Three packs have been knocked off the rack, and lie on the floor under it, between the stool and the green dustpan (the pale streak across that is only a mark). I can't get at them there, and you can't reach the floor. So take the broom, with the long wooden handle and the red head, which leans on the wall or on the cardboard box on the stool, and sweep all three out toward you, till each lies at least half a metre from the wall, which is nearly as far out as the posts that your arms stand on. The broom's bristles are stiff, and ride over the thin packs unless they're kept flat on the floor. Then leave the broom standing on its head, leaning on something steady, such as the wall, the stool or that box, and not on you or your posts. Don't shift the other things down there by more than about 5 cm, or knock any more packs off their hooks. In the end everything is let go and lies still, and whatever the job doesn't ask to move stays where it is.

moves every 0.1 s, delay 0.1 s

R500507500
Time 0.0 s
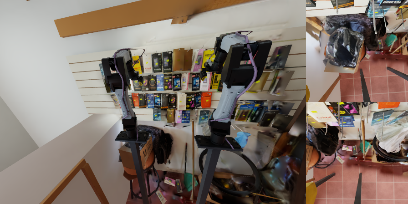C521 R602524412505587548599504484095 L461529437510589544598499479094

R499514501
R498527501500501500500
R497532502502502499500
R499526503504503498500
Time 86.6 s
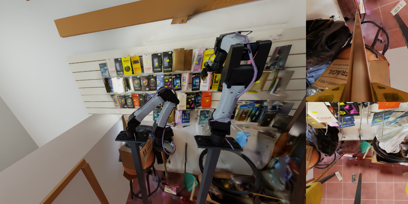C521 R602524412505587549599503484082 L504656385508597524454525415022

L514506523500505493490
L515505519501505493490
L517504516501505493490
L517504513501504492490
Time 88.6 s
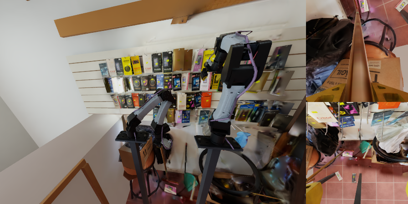C521 R602524412505587549599503484083 L503660397509597524450525417022

L502499501
hold
L496500500
L495500499
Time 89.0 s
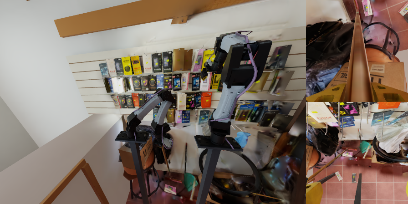C521 R602524412505587549599503484083 L506660398513596525451528417022

L495500499
L496500499
L496500500
L498500500
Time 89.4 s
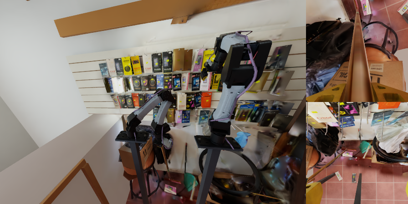C521 R602524412505587549599503484083 L505660397512596524451527417022

hold
L501499502
L502499502
L503499502
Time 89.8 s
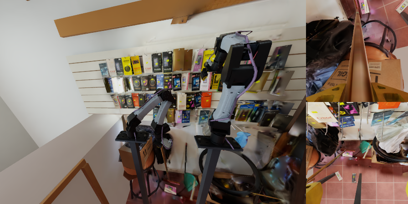C521 R602524412505587549599503484083 L504660397510597524450526417022

L502499502
L502499502
L503499502
L503499501
L503499501
L502499501
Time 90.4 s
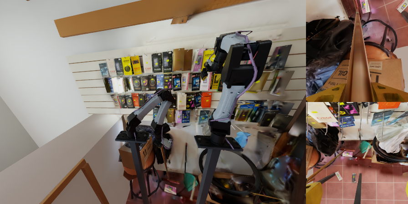C521 R602524412505587549599503484083 L504660397510596524450526417022

hold
hold
hold
hold
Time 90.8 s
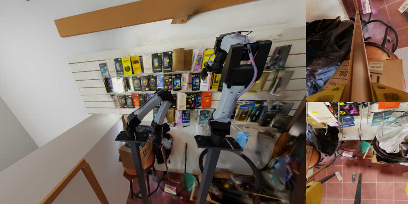C521 R602524412505587549599503484083 L505660397511596525451527417022

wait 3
L501504502
L502507505
L503514508
L505521510499500501490
L503524506
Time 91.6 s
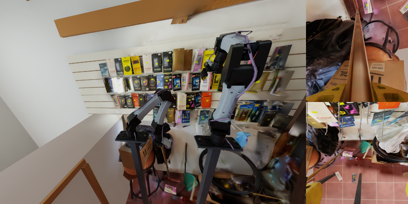C521 R602524412505587549599503484083 L506662400511596526452528417022

L499523502
L495522497498502503490
L492522495498502503490
L491520493498502503490
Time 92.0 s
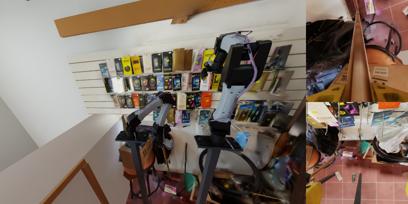C521 R602524412505587549599503484083 L508667402512596526453529416022

L491516492498502503490
L488514482497501503490
L486514473496500503490
L481515462494497503490
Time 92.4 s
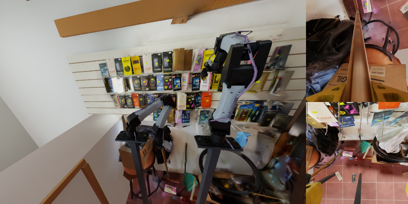C521 R602524412505587549599503484083 L506671400510596526452527416022

L476517454491496504490
L477516459490495504490
L473515454487495505490
L468515447484495507490
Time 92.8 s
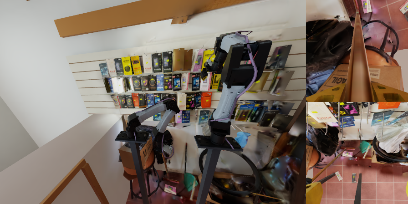C521 R602524412505587549599503484083 L505673393510595528453529417022

L467514450484496508490
L463513444481497510490
L458512440479496512490
L456511438480497513490
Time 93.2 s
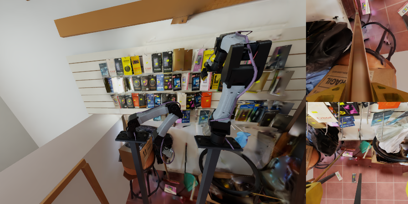C521 R602524412505587549599503484083 L505674386511595528455530416022

L454510439481497515490
L453508445481496516490
L452506450482495517490
L450504452482494519490
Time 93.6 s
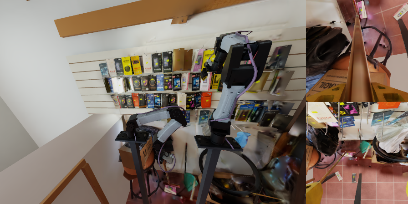C521 R602524412505587549599503484083 L505674375513595527454530416022

L450503453482494520490
L452501453483494520490
L451501454483495521490
L451501455483495522490
